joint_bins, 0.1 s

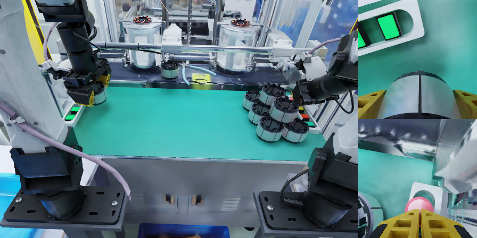R joints -24 89 33 4 -19 -28, 341 -322 14, 68 6 -73, 16 -98 7, 0. L joints 7 94 59 -52 3 -68, 291 260 33, 8 -3 -100, 97 -25 8, 60. Camera -208 29 376, 77 0 -64, 2 -100 2

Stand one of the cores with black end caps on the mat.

128 128 128 128 128 128 0 128 129 127 130 128 129 51
